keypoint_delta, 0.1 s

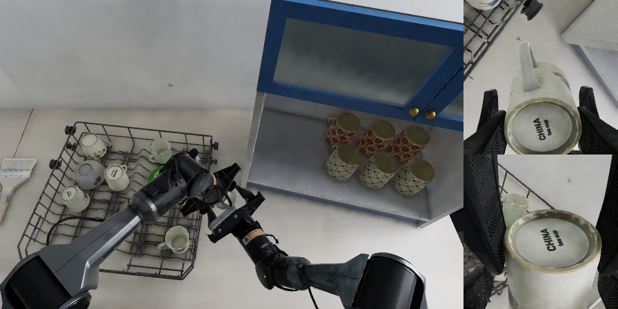R 7 707 300, -50 26 83, 74 -36 56, 83. L -1 671 292, 26 94 24, 75 -35 57, 54. Camera 871, 4 85 52, 100 -4 0

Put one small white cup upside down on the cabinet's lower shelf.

R500501501504496503497501497 L500500500490505492510495508
